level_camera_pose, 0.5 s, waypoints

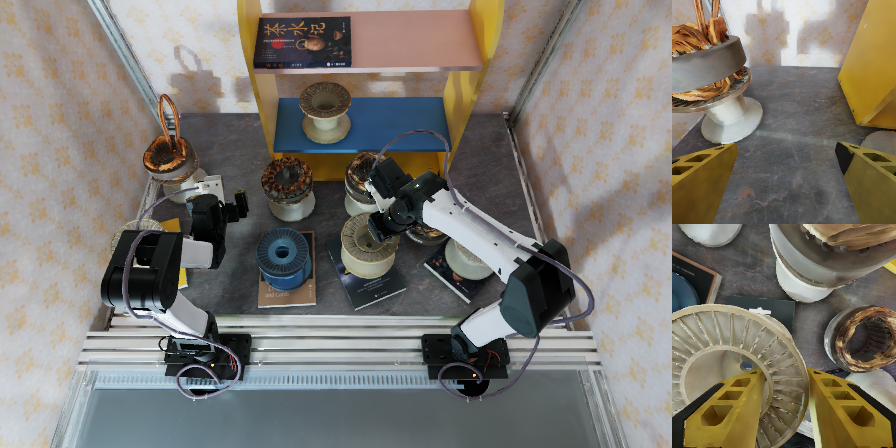R 111 801 431, -13 96 24, 88 0 47, 37. L -327 860 568, -15 38 91, 99 1 15, 93. Camera 949, -1 87 48, 100 1 0
R528700358487596524588500547037 L418715392485538591599501515093

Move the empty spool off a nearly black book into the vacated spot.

R566679373500597526600500501000 L418715392485538591599502515093
